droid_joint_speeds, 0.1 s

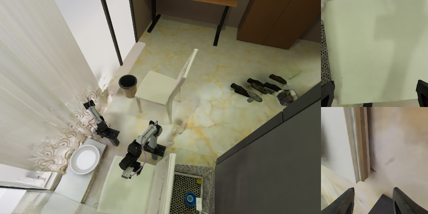R joints -126 167 56 -7 -24 -43, -24 -402 86, 58 12 -80, -81 1 -59, 42. L joints -16 76 91 -79 -7 -13, 279 195 641, 46 0 -89, -1 -100 -1, 89. Camera 376 445 1812, -49 -17 -85, -32 95 0

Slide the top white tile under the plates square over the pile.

[-0.12, 0.85, 0.93, -0.88, -0.18, -0.60, 0.52, 0.00, 0.00, 0.00, 0.00, 0.00, 0.00, 0.00]
